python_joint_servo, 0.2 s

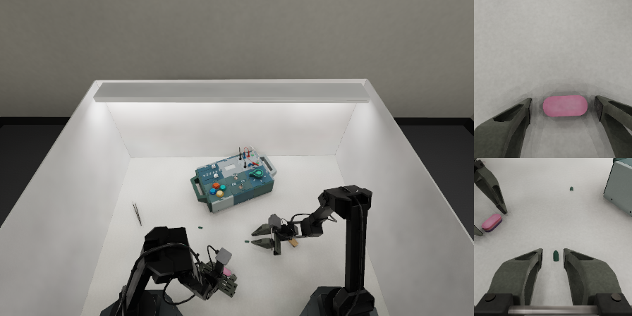R joints 8 33 46 -80 -57 12, 275 -65 48, 6 86 -50, 100 -9 -3, 23. L joints -73 24 63 -44 -34 4, 160 54 15, 49 -30 -82, -52 -86 0, 60. Camera -127 18 975, 67 -1 -74, -1 -100 1
right.servo_j([0.137, 0.582, 0.802, -1.404, -0.987, 0.217])
right.gripper.move(0.023)
left.servo_j([-1.266, 0.425, 1.096, -0.775, -0.587, 0.063])
left.gripper.move(0.060)

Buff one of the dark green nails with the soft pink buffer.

left.servo_j([-1.266, 0.425, 1.094, -0.774, -0.590, 0.054])
left.gripper.move(0.056)
